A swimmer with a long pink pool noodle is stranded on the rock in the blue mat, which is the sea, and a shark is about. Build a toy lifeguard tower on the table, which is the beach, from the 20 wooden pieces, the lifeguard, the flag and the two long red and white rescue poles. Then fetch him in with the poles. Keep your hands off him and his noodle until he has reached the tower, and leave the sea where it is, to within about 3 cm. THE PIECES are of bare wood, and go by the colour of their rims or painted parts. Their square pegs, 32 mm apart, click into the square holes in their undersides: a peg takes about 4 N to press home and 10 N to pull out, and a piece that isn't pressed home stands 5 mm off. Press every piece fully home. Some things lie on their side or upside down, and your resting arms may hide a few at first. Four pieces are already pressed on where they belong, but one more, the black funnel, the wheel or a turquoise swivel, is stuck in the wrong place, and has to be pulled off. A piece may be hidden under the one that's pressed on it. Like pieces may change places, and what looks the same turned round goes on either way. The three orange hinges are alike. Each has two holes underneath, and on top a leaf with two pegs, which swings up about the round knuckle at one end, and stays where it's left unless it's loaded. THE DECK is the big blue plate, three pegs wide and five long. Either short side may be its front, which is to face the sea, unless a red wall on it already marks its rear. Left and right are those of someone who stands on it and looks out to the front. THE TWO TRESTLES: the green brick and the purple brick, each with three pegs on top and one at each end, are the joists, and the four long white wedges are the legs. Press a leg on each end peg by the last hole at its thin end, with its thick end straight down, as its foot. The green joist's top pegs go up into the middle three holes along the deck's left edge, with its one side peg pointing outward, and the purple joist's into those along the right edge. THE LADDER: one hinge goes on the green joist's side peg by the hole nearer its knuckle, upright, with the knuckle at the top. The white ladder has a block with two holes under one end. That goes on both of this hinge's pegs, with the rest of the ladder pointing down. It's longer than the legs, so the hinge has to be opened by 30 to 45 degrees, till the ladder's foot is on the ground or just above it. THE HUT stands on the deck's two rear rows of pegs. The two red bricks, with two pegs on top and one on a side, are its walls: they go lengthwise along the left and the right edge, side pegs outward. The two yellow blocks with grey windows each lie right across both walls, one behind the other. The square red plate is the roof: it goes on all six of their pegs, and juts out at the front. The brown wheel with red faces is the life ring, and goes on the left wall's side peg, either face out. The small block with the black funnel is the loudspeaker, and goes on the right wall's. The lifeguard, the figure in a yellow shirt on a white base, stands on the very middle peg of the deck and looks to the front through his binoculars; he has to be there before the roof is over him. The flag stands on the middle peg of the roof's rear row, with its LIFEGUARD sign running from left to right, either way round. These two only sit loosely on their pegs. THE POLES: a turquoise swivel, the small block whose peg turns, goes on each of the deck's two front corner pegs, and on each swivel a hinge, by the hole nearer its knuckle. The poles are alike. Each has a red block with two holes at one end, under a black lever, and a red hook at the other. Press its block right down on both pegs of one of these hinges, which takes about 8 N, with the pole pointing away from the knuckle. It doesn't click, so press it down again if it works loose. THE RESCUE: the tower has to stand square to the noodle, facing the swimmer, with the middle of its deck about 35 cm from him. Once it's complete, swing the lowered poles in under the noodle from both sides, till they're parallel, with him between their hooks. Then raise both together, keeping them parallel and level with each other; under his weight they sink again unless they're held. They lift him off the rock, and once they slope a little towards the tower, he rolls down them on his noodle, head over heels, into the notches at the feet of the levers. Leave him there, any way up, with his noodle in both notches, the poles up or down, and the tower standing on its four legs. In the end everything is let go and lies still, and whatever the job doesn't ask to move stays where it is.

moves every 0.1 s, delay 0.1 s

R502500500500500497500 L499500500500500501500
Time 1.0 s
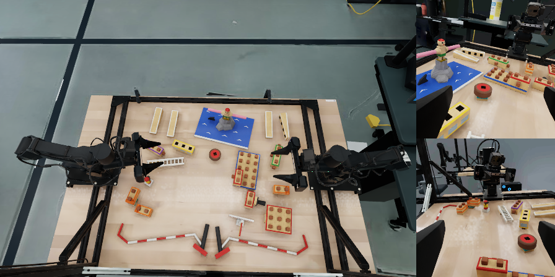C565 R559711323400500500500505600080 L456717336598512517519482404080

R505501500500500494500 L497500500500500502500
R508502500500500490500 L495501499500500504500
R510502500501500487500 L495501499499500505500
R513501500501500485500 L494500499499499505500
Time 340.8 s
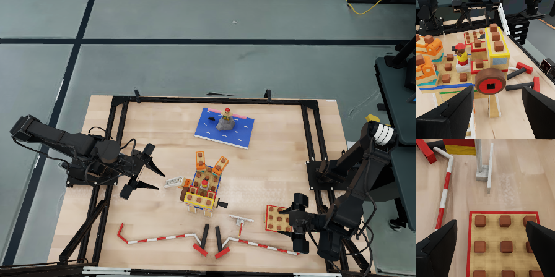C565 R567736278432572511515499599058 L462701305583543464462496408042

R502505501
R501503500
hold
hold
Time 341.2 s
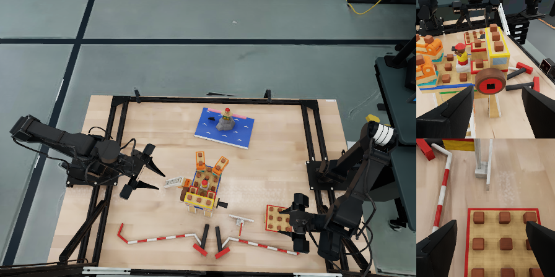C565 R567737278432572511515499599058 L462701305583543464462496408042

hold
R501506500
R503512499
R503515500
R503514500
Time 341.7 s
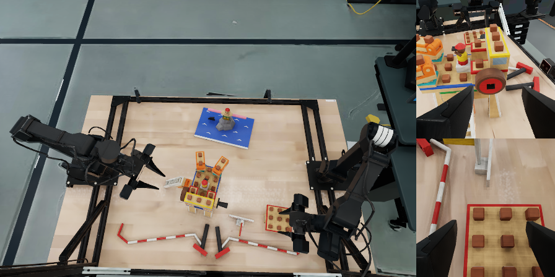C565 R568740278432572511515499599058 L462701305583543464462496408042

R502510500
R502508500
R501507499
R501507500
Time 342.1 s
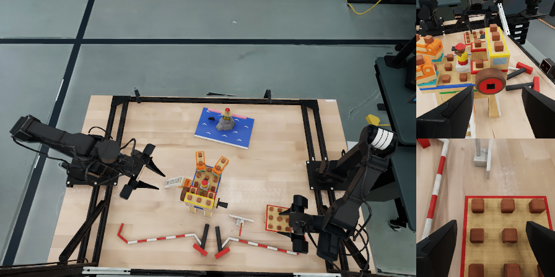C565 R569744278432572511515499599058 L462701305583543464462496408042

R501506500
R501505500
R501505500
R501505500
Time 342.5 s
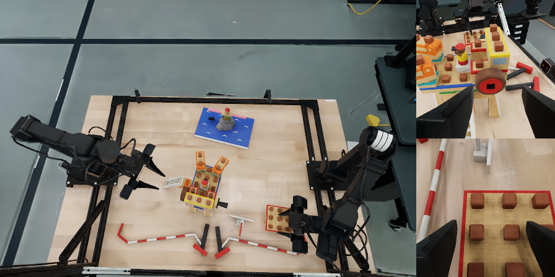C565 R569746278432572511515499599058 L462701305583543464462496408042

R501504500
R501502500500500499460
R500501500500500499460
R500500499499500500460
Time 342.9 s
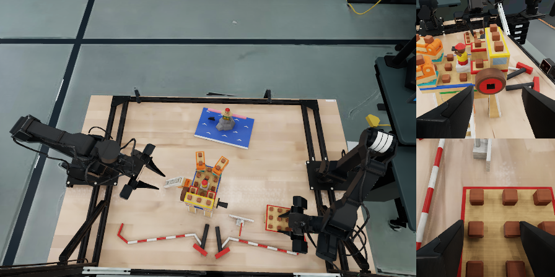C565 R570747278432572511515499599045 L462701305583543464462496408042

R500500500500500500460
R500500500500500500460
R500500500500500500460
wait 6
R498491500
R496483500
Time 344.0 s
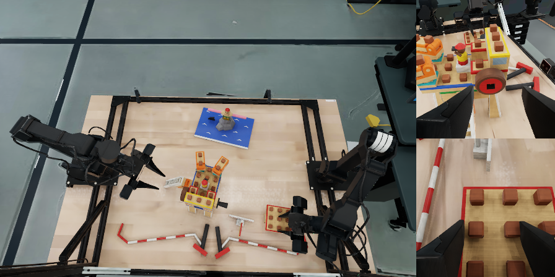C565 R570747278432573511515500599045 L462701305583543464462496408042

R491470497
R487462496
R482453493
R478448492499501500490
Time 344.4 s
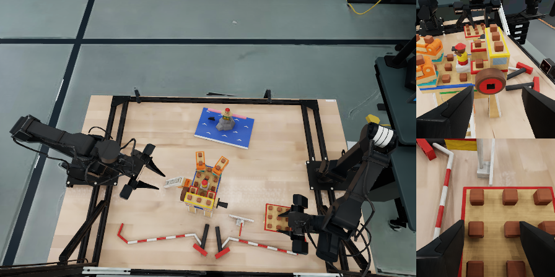C565 R566735277432573511515499599045 L462701305583543464462496408042

R474446491
R472447491499501499490
R470449492500501499490
R469450494500502499490
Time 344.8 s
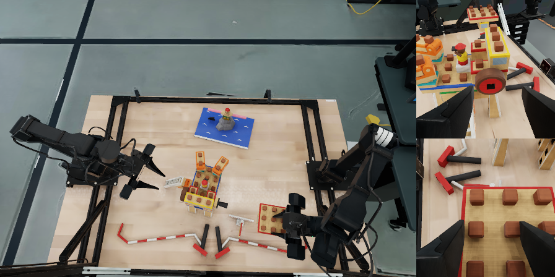C565 R555714273433574511517500599045 L462701305583543464462496408042

R466451497
R464452499500502500490
R460456504500502500490
R457459509499503500490
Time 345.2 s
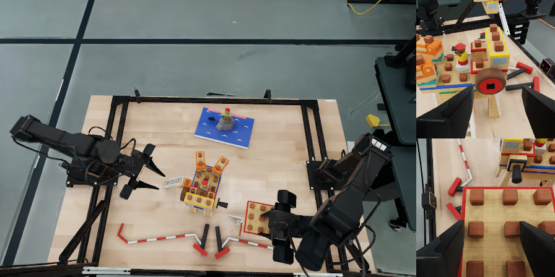C565 R541696272434574513519500598045 L462701305583543464462496408042

R461472513
R465483514
R468489514500501501490
R479492509
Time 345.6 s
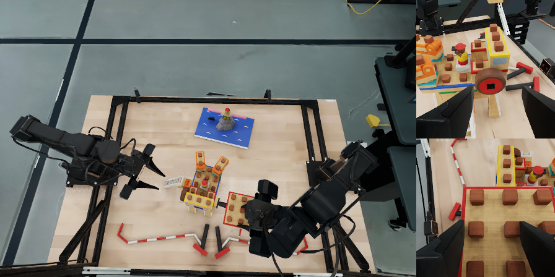C565 R526686276435575514522501598045 L462701305583543464462496408042

R479497511501501501490
R473500514
R467502519500502501490
R479500512
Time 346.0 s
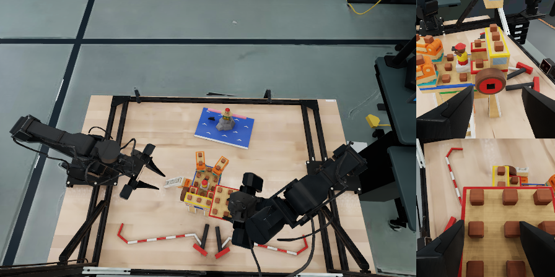C565 R515686282435574516523500597045 L462701305583543464462496408042

R480502512
R476504515501500502490
R478504515
R483503513
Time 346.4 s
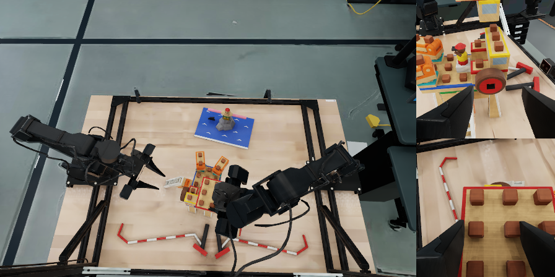C565 R506688288434574517525500597045 L462701305583543464462496408042

R485502512500501501490
R485502513
R488501509
R492504505
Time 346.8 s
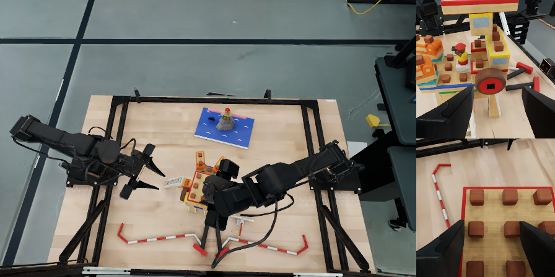C565 R500689293434573517526500597045 L462701305583543464462496408042

R495505504
R496506503
R498504502
R498502502500501502490
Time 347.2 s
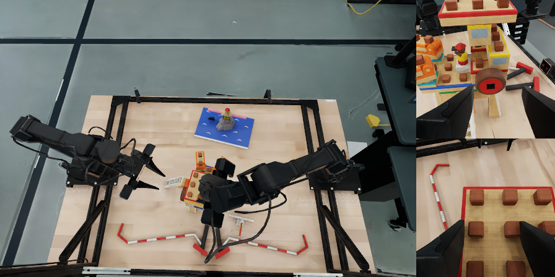C565 R498692294434573517525500597045 L462701305583543464462496408042

R498503502
R498502502
R498502502
R498501502
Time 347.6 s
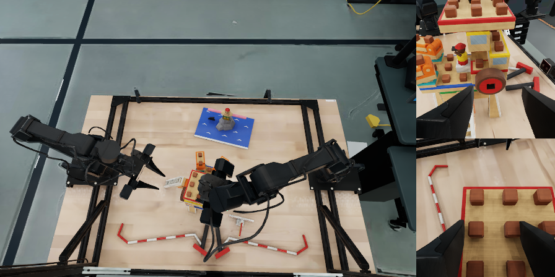C565 R497694294433572518526500597045 L462701305583543464462496408042

hold
R500498500
hold
hold
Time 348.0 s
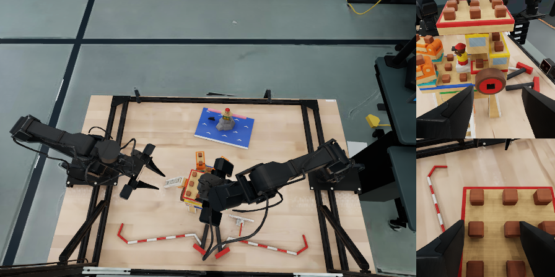C565 R497694295433572518526500597045 L462701305583543464462496408042

hold
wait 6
R500502500
R500505501501499501490
R500507501
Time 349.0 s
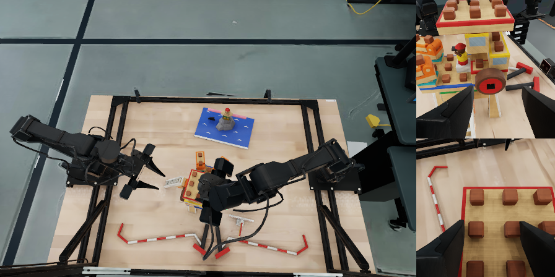C565 R497694295433572518526500597045 L462701305583543464462496408042

R500507500
R500507500
R500507499
R500507499
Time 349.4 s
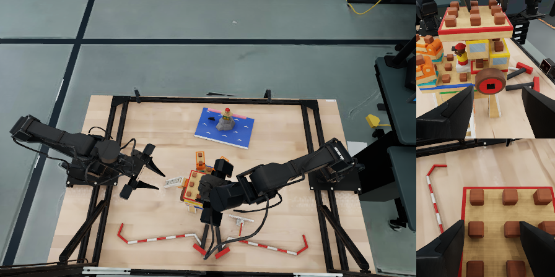C565 R497697295432571518525500597045 L462701305583543464462496408042

R499506499
R499505500
R500505500
R500506500
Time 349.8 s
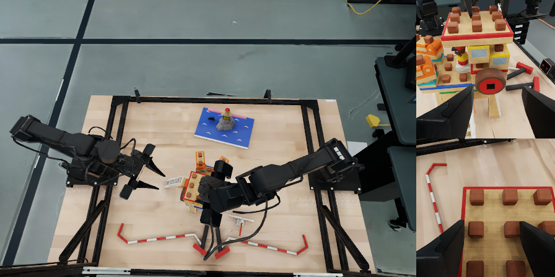C565 R497699295432571518525500597045 L462701305583543464462496408042

R500505500
R500504500
R500504500
R500505500
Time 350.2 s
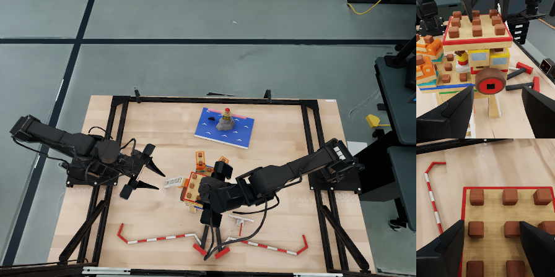C565 R497700295432571518525500597045 L462701305583543464462496408042

R500506500
R500506500
R500506500
R500505500
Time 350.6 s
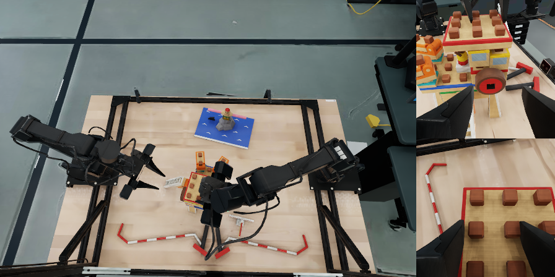C565 R497701295431571518525500597045 L462701305583543464462496408042

R500503500
hold
hold
R500504500
R500507500500500501490
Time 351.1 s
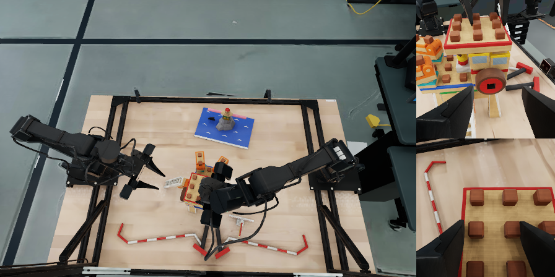C565 R497702295432571518525500597045 L462701305583543464462496408042

R501509500
R501511500501500498490
R501513500501500496490
R502514500501500496490
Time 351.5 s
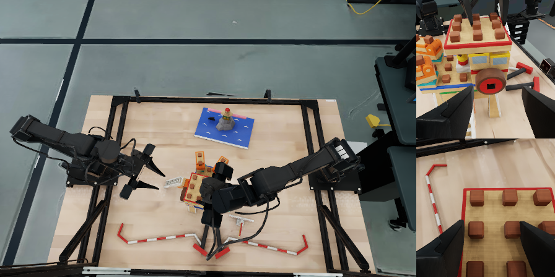C565 R497702295430569518525501597045 L462701305583543464462496408042

R502517500502500496490
R503519500502500495490
R502519501502500494490
R502520500502499494490
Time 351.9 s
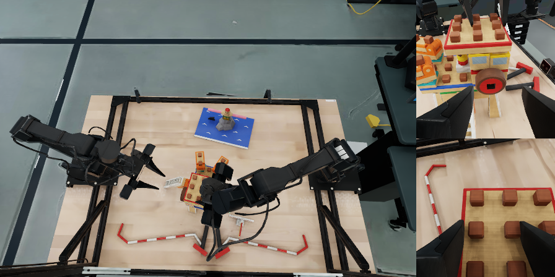C565 R497702295430569518526501597045 L462701305583543464462496408042

R503521501502499494490
R504523501502500494490
R503524501501500493490
R503524501501500493490
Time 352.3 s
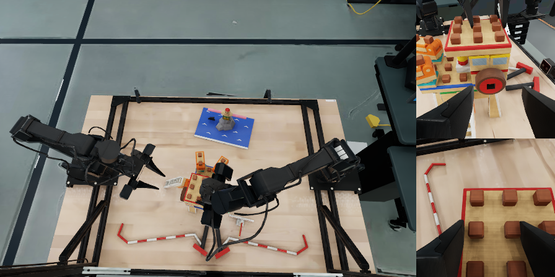C565 R497703295431570519526500597045 L462701305583543464462496408042

R500500500500500500490
R500500500500500500490
R500504500
R500503500
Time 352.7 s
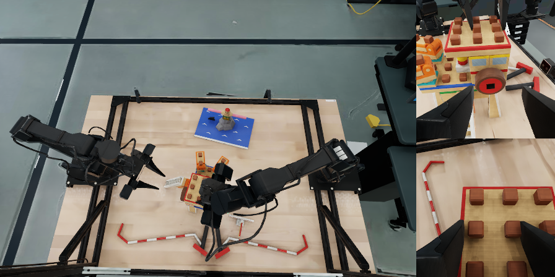C565 R497704295431570519526500597045 L462701305583543464462496408042

R500504500
R501505499
R501505500
R501508500
R502512500501500497490
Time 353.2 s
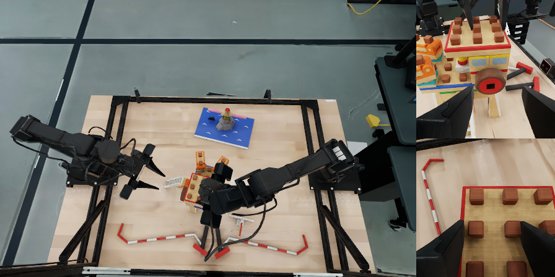C565 R497704295432571519526499597045 L462701305583543464462496408042

R502514500501499496490
R502514500501499496490
R502516500501500496490
R502518500501500495490
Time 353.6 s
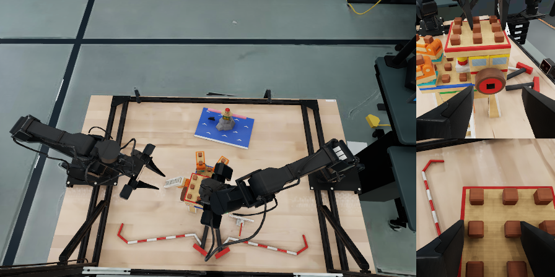C565 R497704295432571519526499597045 L462701305583543464462496408042

R503520500501500495490
R503521501502500495490
R503521500502499494490
R504522500502499494490
R504522500501499494490
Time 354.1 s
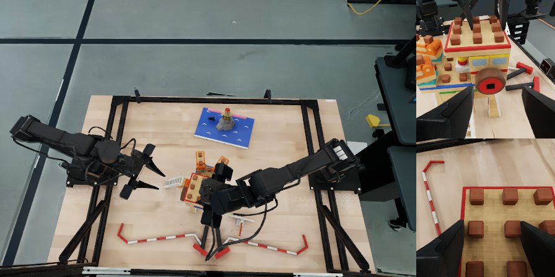C565 R497704295431570519526500597045 L462701305583543464462496408042

R505524500502499493490
R505525501502500492490
R505527501502500492490
R506529501502500492490
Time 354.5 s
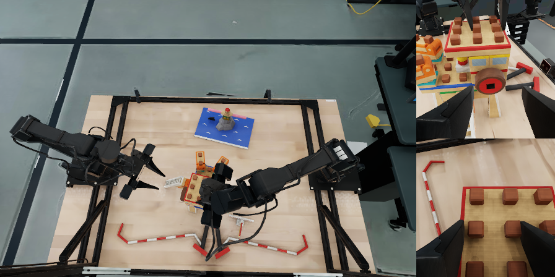C565 R497704295431570519526500597045 L462701305583543464462496408042

R506532501502499491490
R506530501502499492490
R506529501503499492490
R500500500500500500490
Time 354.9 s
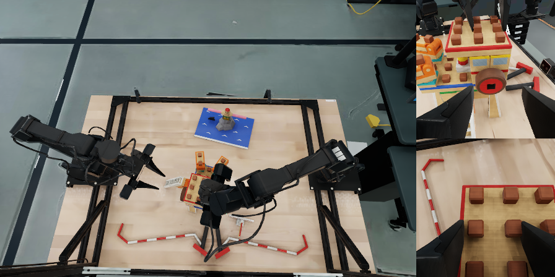C565 R497704295432571519526499597045 L462701305583543464462496408042

R500500500500500500490
R499514498501500497490
R501512499501499497490
R501511500501499497490
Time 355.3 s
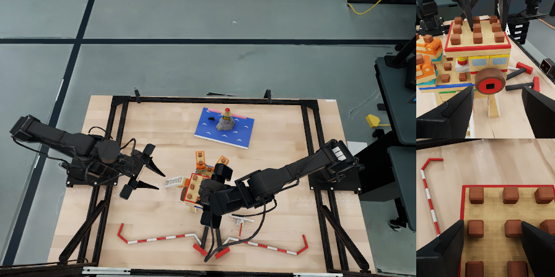C565 R497704295432571519526499597045 L462701305583543464462496408042

R501511500501500497490
R501509499
R501506499500500499490
R500504500
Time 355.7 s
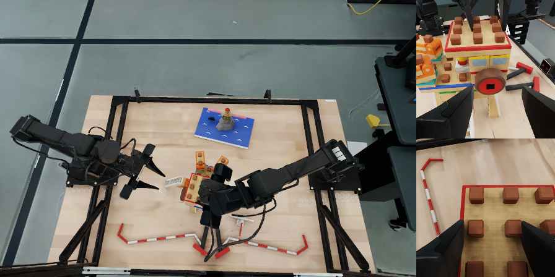C565 R497704295432571519526499597045 L462701305583543464462496408042

R501504500500500499490
R500501500499500500490
R500501500
R501502500
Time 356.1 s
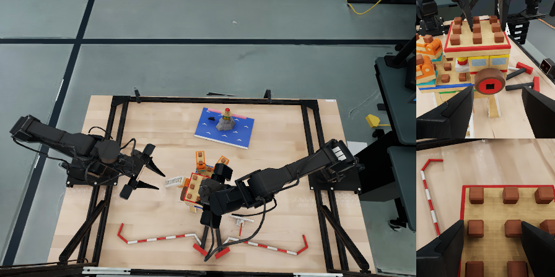C565 R497704295432571519526499597045 L462701305583543464462496408042

R501502500
R501503500
R501503500
R500503500
R500503500
R500502500
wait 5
R500501500500500501514 L501502496503501503490
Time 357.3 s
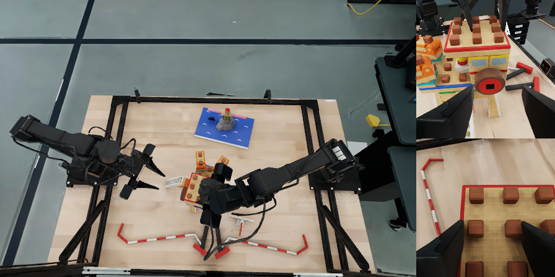C565 R497704295432571519526500597045 L462701305583543464462496408042

R500501500500500501514 L503503493506503505490
R504498499500500500513 L504504489509505507493
R507494497 L504505488510505507500
R506495497 L503504490507504505500
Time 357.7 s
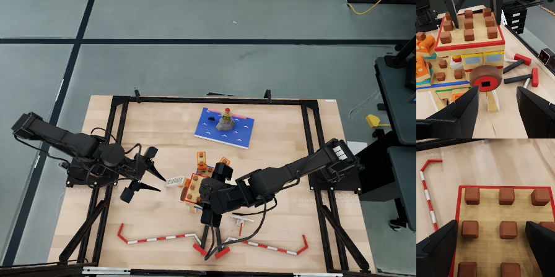C565 R498704295433571519526499596058 L463702301577554465457502410032

R507491497 L504504492508504505500
R509487497 L504506490510505507500
R509488497 L503505489510505506500
R508487497 L504505489510505506500
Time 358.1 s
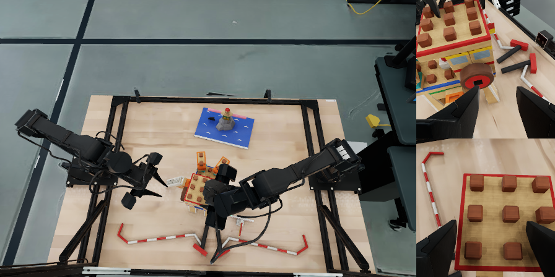C565 R501703294434573518525498597058 L465703298571563467452508413032

R507487497 L505505488510507506500
R506488498 L504504489509506506500
R507491496 L503505489509506505500
R508494494 L503506488510506505500
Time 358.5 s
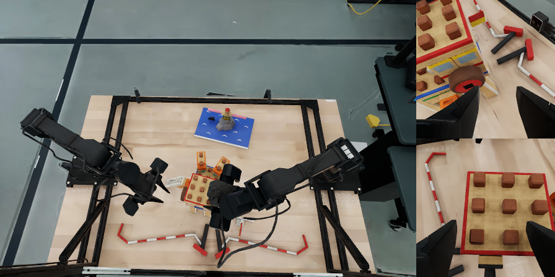C565 R504700292434573518525498597058 L466705293563572470444515419032

R507496494 L504505489510506505500
R507498494 L504504489510507505500
R507500494 L504505488510508505500
R506500494 L504504488509507504500
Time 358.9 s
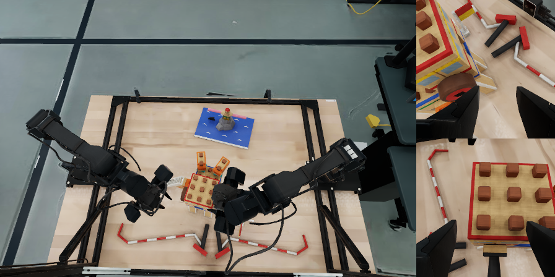C565 R507701290434573519525498597058 L468707288554581476434522428032

R506501493 L504505488509507503500
R507502492500501501500 L504505488510508503500
R508502491 L505504488510508503500
R508503492 L505503491509507502500
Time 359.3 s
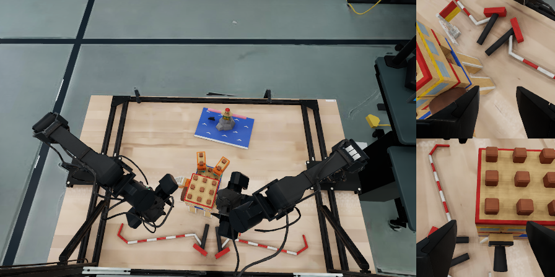C565 R510703287434573519526498597058 L470708284548585480427527437032

R508505492500500502500 L505503492508506501500
R508504492 L504504493507505501500
R508504492 L504503492507505502500
R505502495 L503502495505504501500
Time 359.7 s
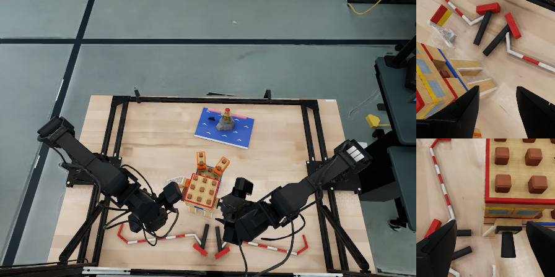C565 R513707284434572520525497597058 L471710280545588486422532447032

R505502495500501502469 L503502496504504501500
R507503494500501502469 L503503496505504501500
R508504493500501502480 L504503495505504501500
R508504493 L504503495505504501500
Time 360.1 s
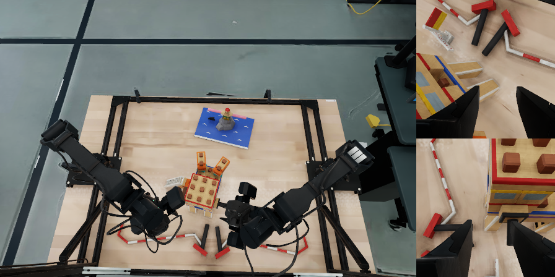C565 R517710281433572521526496597028 L473711278543590490418534454032

R508505493 L504503495505504501500
R507504494500500502500 L503503496505504500500
R507504495 L504503497505504500500
R507504495500500503500 L505504497505504501500
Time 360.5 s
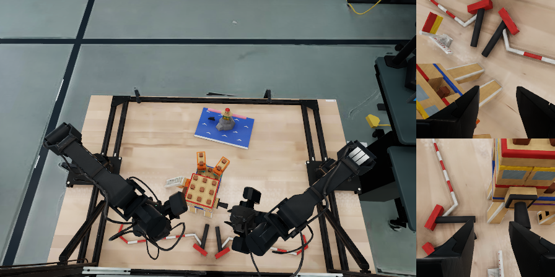C565 R520713279433571521526496596028 L474712277542591493416536460032

R508505494 L505504496505504501500
R509505494 L504504496506504501500
R509505494499501502500 L504504496506504501500
R508505494 L504504497505504501500
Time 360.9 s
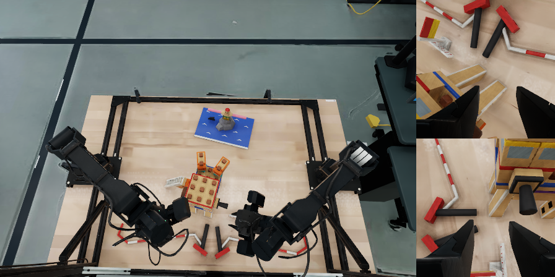C565 R523717277432570522526495596028 L476713275540591497413538468032

R508504495500500503500 L504505497505504501500
R509504495 L504505497505504501500
R509506496 L505505497505504501500
R509506495499500502500 L505506498505504501500
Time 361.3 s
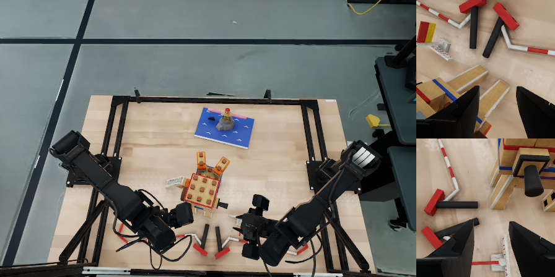C565 R527721275431569522526495596028 L478715274539592501411538475032

R509506496500501503500 L505506497505504501500
R509505496 L505505497505503501500
R509505496 L505506498505503501500
R509505496499500503500 L506508499505504501500
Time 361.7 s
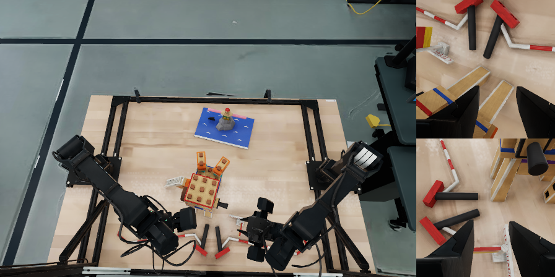C565 R531725274430567523526494596028 L480717273538592506409538482032

R509505497499500503500 L506508498505505502500
R510506498 L506507498505504502500
R510506497499500503500 L506508498505504502500
R509505497499500503500 L506508499505504501500
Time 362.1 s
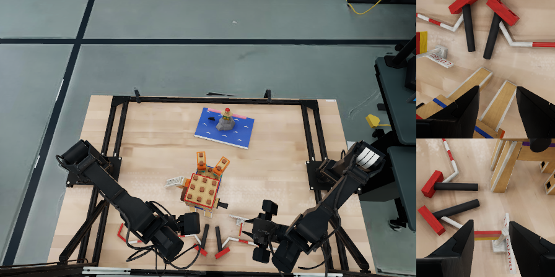C565 R536729273429566523526495596028 L482721272536593510408537490032

R509505498500499503500 L506509499504504502500
R509505498 L507510498504504503500
R510506499499500503500 L508511498504504504500
R510505499499500503500 L508510498503504504500
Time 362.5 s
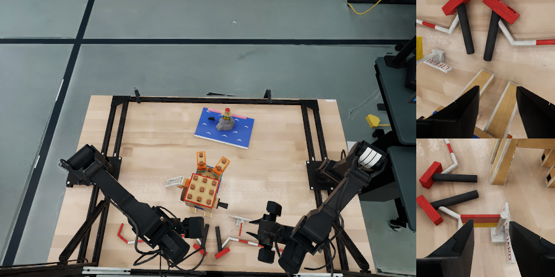C565 R540732273427564523525494597028 L485724271534593513406535497032

R510505499499500503500 L508510498503504504500
R509505498 L508510498503504503500
R509506500499500503500 L507510498501504504500
R509506501499499504500 L508510498499504505500
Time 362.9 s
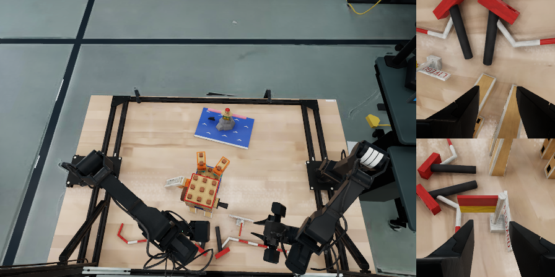C565 R544736273425562523525495597028 L488728271530594516405530504032

R509505501499499504500 L508510498499504506500
R510505500499499503500 L508509498499504505500
R510506501499500503500 L508510497499504505500
R509506501499500503500 L508509497499503505500
